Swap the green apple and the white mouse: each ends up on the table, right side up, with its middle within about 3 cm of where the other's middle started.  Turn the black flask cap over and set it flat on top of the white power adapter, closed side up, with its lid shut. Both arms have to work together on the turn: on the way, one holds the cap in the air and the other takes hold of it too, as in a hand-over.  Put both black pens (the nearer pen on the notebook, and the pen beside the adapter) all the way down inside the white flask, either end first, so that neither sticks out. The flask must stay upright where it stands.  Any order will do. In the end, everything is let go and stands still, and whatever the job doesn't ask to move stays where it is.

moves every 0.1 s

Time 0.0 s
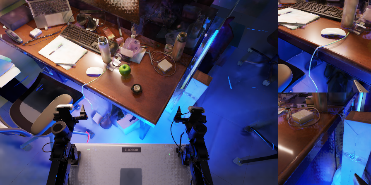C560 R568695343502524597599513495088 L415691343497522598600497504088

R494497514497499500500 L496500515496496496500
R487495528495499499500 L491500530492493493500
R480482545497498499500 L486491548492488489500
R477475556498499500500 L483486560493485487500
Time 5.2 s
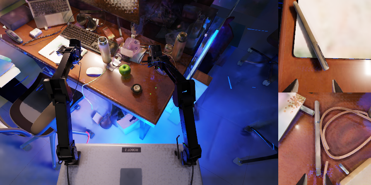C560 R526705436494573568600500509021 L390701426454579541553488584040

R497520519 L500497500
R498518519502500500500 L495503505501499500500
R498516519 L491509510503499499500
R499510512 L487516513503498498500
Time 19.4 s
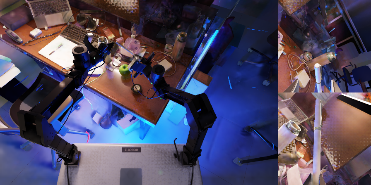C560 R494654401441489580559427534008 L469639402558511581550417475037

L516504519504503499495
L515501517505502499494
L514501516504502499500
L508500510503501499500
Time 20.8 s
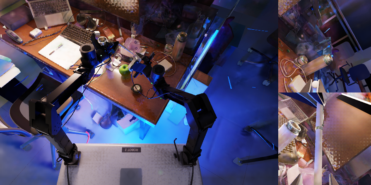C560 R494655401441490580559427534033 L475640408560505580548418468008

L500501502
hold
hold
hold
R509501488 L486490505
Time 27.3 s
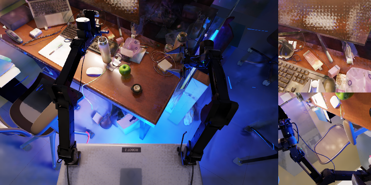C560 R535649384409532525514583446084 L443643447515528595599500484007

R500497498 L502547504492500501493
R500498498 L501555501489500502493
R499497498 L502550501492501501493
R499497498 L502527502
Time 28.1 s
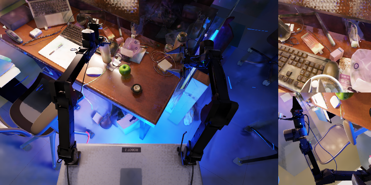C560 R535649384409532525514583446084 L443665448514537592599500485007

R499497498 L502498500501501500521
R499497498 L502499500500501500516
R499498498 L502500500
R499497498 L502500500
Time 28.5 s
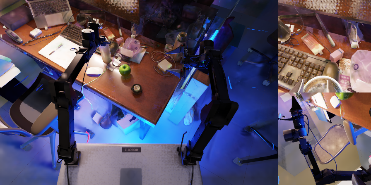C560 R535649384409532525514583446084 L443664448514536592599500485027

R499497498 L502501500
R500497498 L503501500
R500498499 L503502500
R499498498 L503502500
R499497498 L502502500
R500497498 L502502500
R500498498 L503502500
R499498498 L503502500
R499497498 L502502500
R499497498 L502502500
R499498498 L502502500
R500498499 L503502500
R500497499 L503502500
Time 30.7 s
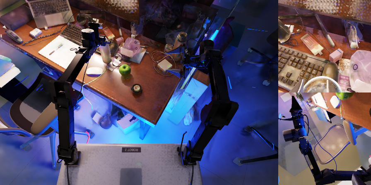C560 R535649384409532525514583446084 L443664448515536592599500484027

R500498499 L501502500
R500498499 L501502500
R499498498
R499498498
R500498499
R500498498 L500490488
R499498498 L500479476499501501500
R499499498 L515483459493509507500
R499499498 L530495449487516512500
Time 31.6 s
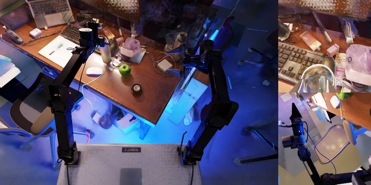C560 R535649384409532525514583446084 L446659438518542589598504478027

R499499499 L543520444481522516509
R500498499 L545534445478524518509
R500498499 L543537446479525518523
R499498498 L542535446480525517519
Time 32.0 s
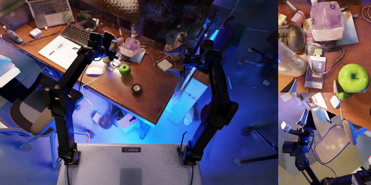C560 R535649384409532525514583446084 L463669418531568567584513448048

R499498498 L542534447482526516529
R499498498 L541535447482527515521
R500498498 L540540447481527515521
R500498499 L539541447482527515512
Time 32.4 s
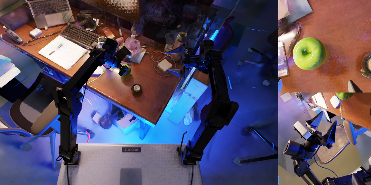C560 R535649384409532525514583446084 L480682399534586538559512420080

R499498498 L537539449483526513508
R499498498 L534537451483525512500
R499499499 L525529462487519509500
R500499499 L518523470489515507500
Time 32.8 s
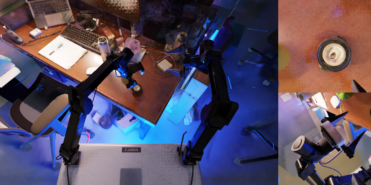C560 R535649384409532525514583446084 L492693384530594514535503406085

R500499499 L509511484494508504500
R499499498 L501505492497503502500
R499499498 L498501496
R500498499 L498501497
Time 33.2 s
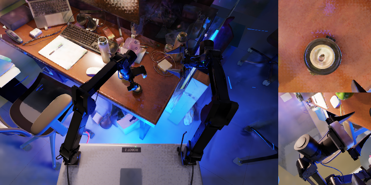C560 R535649384409532525514583446084 L494696381528596508528500404085

R500498499 L499499498
R499498498 L499498499
R499498498 L499498499
R499499499 L499498499
R500498498 L499498499
R500498499 L498498499
R499498498 L498498499
R499499498 L499498499
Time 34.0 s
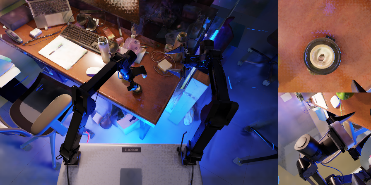C560 R535649384409532525514583446084 L494696381528596508528500404085

R499499498
R500498499
R500498499
R499498498
R499498498
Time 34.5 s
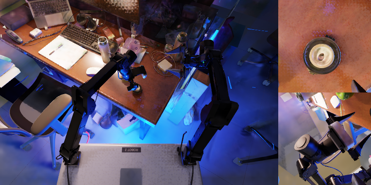C560 R535649384409532525514583446084 L494696380528596508528500404085

R499498499
R500498499
R500498499
R499498498
R499499498
hold
R500498499
R500498499
R499498498
R499499498
hold
R500498499
R500498499
R499498499 L505510500
R499498498 L509520500500499500500
R499498498 L511526500
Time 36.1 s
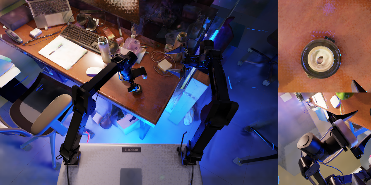C560 R535649384409532525514583446084 L495699380528596508528499404085

R500498499 L512527501500498500500
R500498499 L510526503
R499498499 L508527503
R499499498 L506526502
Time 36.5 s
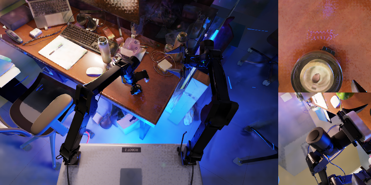C560 R535649384409532525514583446084 L498707381529596508529499404085

L506524502
L504517502
R500498499 L502511501
R500498499 L500507500500499501463
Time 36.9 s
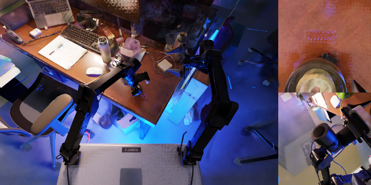C560 R535649384409532525514583446084 L500711381529595508529500404078

R499498499 L500506500500499501463
L500505500500500501476
L500505500500500501486
L500504500500500501486
L500504500500499501486
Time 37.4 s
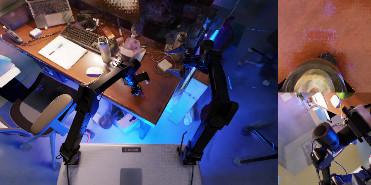C560 R535648384409532525514583446084 L499711381528595508530499405063

L499490499
L498476498
L498469497
L498470496
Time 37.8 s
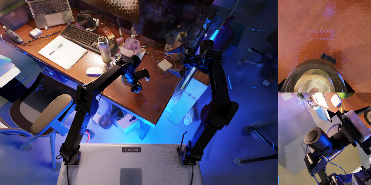C560 R535648384408532525514583446084 L499703381528596509530500405063

L498484497
L499496498
L500502498
hold
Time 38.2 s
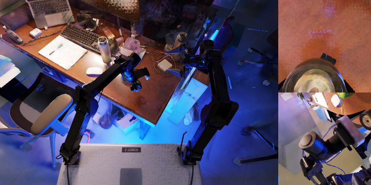C560 R535648384408532525514583446084 L499700380528596508530499405063

hold
R489496501499497499500 L502488501505496491490
R477492502498495498500 L504475502509491481490
R465498503497493499500 L509454507516487467490
R461506505495492499500 L512443512520485458490
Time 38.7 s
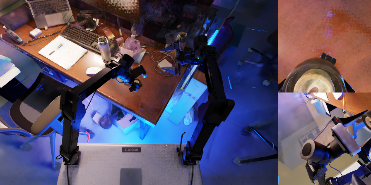C560 R525645384407531517518583447084 L499691378549584523541501409063

R469511507496494499500 L514438512521487453490
R477513505496496500500 L515436512521489450490
R489509504 L514435510521495449490
R496505503 L512432509523499449490
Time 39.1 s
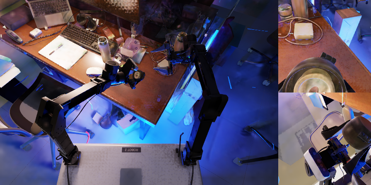C560 R517648385405531510521581445084 L502672381581536546552494415063

R499503502 L510433506523504452490
R500503502 L507434504524508455490
R500503502 L505449501520509465490
R500503502 L501463498515507473490
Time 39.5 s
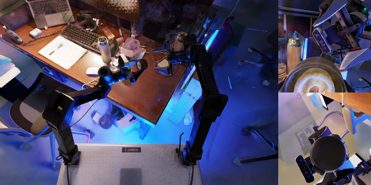C560 R517648385405531510520581445084 L505653383589482542541493409063

R500503502 L499477498509504485490
R500504502 L499486499505502492490
R500503502 L499493499503500497490
R500503502 L499498501
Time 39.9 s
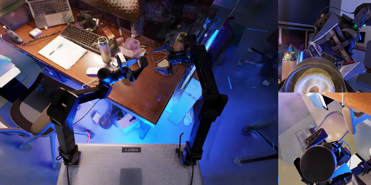C560 R517648385405531510520581445084 L505649383588472538538494408063

R500503502 L499499501
R500503501 L499499501
R500504501 L498499502
R500503501 L498499502
R500503501 L499499501
R500503501
R500502501 L499499501
R500502502 L498499501
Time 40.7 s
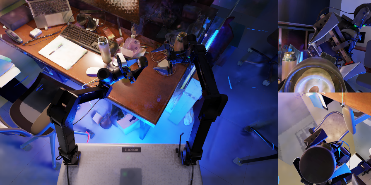C560 R517648385405531510520581445084 L505649383588472538538494408063

R500502501 L498499502
R500502501 L499500502
R500502501
R500502501
R500502501 L499500502
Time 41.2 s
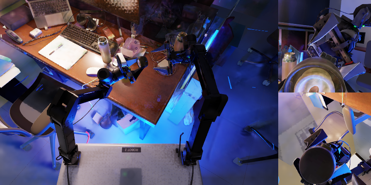C560 R517648385405531510520581445084 L505649383588472538538494408063

R500502501 L499500502
R500503501
R500502501
R500502501
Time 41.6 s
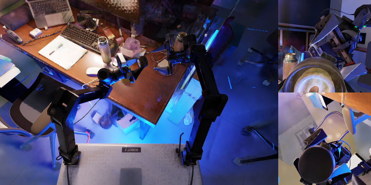C560 R517648385406531510520581445084 L505649383588471538538495408063

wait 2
R500502501
hold
R490502499
R480503498
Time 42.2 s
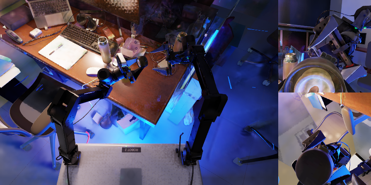C560 R515650385406532510521580444084 L505649383588471538539495408063

R473500496
R474498497
R477499498
R478499499
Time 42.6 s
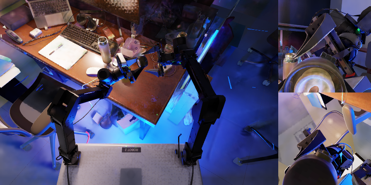C560 R505651384406532510521580444084 L505649383588471538539495408063

R487498500
R496497500
R501497500501501500463
R502497501501501500463
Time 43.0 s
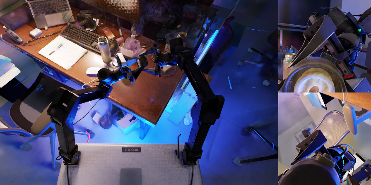C560 R502651383406532510521580444067 L505649383588471538538495408063

R502497501502501500477
R501498500501500499486 L499498501
R501498500501500499486 L499498501
R501499500501500500486
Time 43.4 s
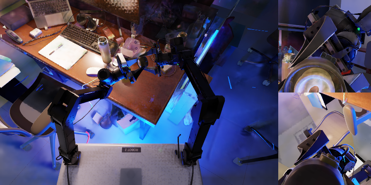C560 R503650383406532510521580444062 L506649382588471538538495408063

L499499500499500500524
L499500500499500500524
R501498500 L500499500500500500517
R501497500
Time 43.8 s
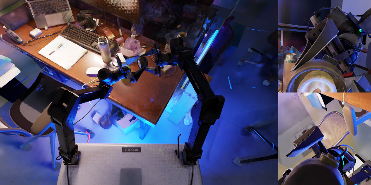C560 R503651384406532510521580444062 L505648383587471539539494408085

R501497500 L501500498
R501497500 L501501498
R500497500 L501501498
R500497500 L487504493
R500497500 L473506487
R514501508504500497490 L457513492499498507500
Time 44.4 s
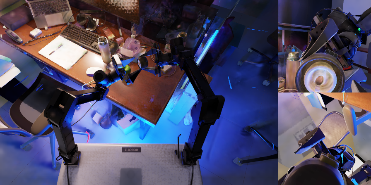C560 R503651384406532510521580444062 L500649382587471540540494408085

R528505516507500494490 L450519499497495514500
R539522529519501483490 L447529512495491522500
R540536537529501473490 L450537520493490527500
R539544542534497466490 L452543523491492528500
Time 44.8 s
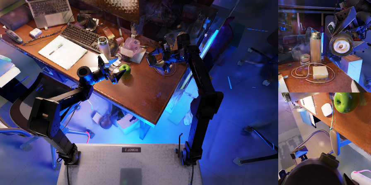C560 R517659396416549523541585466062 L477658387585496553553502415085

R539545543534495463490 L452544523490494527500
R539548542530492461490 L452543521490497525500
R539547543528490460490 L452543519489499524500
R540548543525488460490 L452545518488502522500
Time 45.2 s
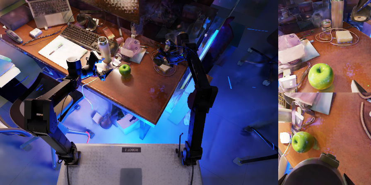C560 R531678412443573538579562500062 L457671398576528559559510420085

R540548543523487459490 L453547517486504520500
R537545541519487461490 L454546515486505516500
R535542539516487462490 L456544514487506514500
R528533531512489470490 L456543514487508511500
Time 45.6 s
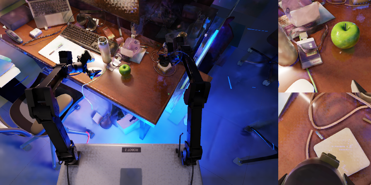C560 R544696426473584547596518523062 L437686408568552551555511417085

R521524524509491476490 L456542514487509509500
R511509514506495487490 L459541511486509506500
R505500507504498494490 L463539509486509504500
R500496503 L473530505489507502500
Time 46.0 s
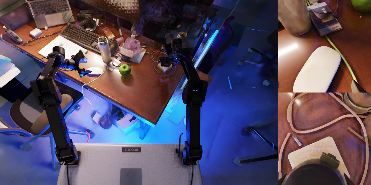C560 R548701430483585550596502529062 L420701416565566538547504412085

R500497502 L481523500491506501500
R500497501 L494510497494504499500
R501497501 L502504494496503498500
R501497502 L505500493497501497500
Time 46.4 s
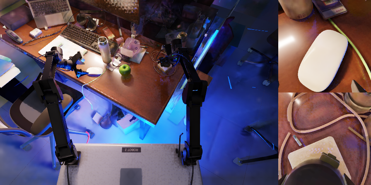C560 R548702430483585550596501530062 L415705416565569533544501410085

R501496502 L505500495498501497500
R501495502 L505500495498501497500
R501496501 L505498496498501497500
R501496501 L505498496498501497500
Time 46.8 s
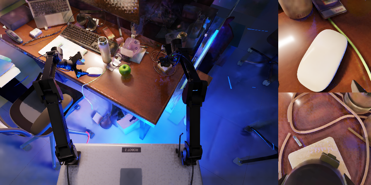C560 R548701430483585550596501530062 L415705416565569533544501410085

R501497501 L505499496498501497500
R501496501 L505501495498501497500
R501496501 L505501495498501497500
R501496501 L505501495498501497500
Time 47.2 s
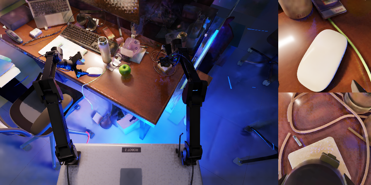C560 R548701430483585550596501530062 L415705416565569532544501410085

R501496502 L505499496498501497500
R501496502 L505499496499501497500
R501495502 L505499496499501497500
R501497501 L505499496498501497500
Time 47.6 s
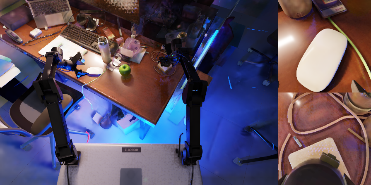C560 R548701430483584551596501530062 L415705416565569532544500410085

R501497501 L505497496499501497500
R501498501 L505498496498501497500
R501497501 L505499496498501497500
R501497500 L505498496498501497500
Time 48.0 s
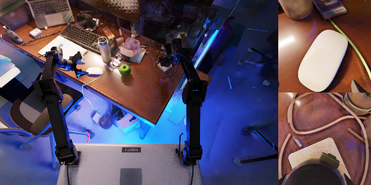C560 R548701430483584551596501530062 L415705416565569533544501410085

R501498500 L506500495498501497500
R501498501 L506500495498501497500
R501496501 L505501495498501497500
R501496501 L504499496498501497500
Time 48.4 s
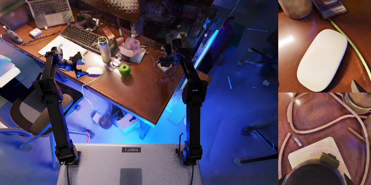C560 R548701430483585550596501530062 L415705416565569532544501410085

R501496501 L505499496499501497500
R501496502 L505499496498501497500
R501495502 L505499496498501497500
R501495502 L505498496498501497500
R501496501 L506500495498501497500
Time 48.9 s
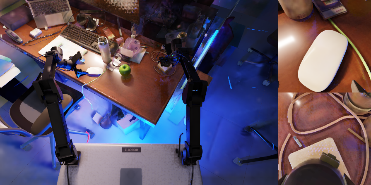C560 R548701430483585551596501530062 L415705416565569533544501410085

R501497501 L505500495498501497500
R501497501 L505500495498501497500
R501497501 L505499496498501497500
R501498500 L505499496498501497500
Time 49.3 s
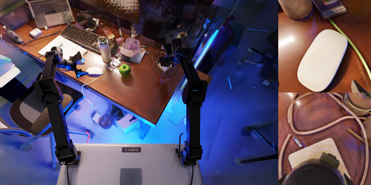C560 R548701430483584551596501530062 L415705416565569533544501410085

R501498500 L505499496498501497500
R501498500 L505500495498501497500
R501496501 L505501495498501497500
R501496501 L505501495498501497500
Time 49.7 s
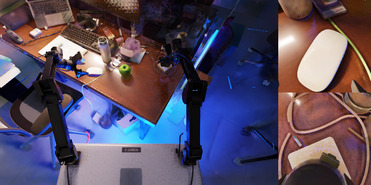C560 R548701430483585550596501530062 L415705416565569532544501410085

R501496501 L505500496498501497500
R501496501 L505499496499501497500
R501496501 L505499496499501497500
R501496501 L505499496498501497500
R500496501 L505497496499501497500
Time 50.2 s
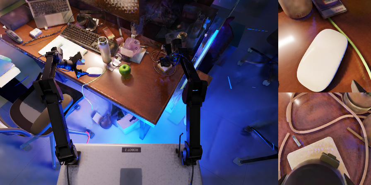C560 R548701430484585551596501529062 L415705416565569532544501410085

R500497501 L505498496498501497500
R500497500 L506499496498501497500
R500498500 L505498496498501497500
R500498500 L505500495498501497500
